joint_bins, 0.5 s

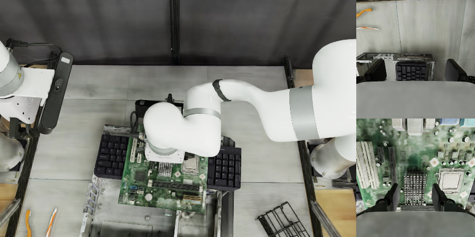R joints 47 21 -43 74 13 59 92, -55 -6 168, 4 0 -100, -7 -100 -1, 57. L joints -3 -45 1 44 1 90 1, -5 299 326, 2 2 -100, 100 -5 2, 89. Camera -312 -37 973, 43 0 -90, 2 -100 1

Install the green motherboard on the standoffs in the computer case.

127 130 129 126 130 124 127 162 128 128 128 128 128 128 128 255
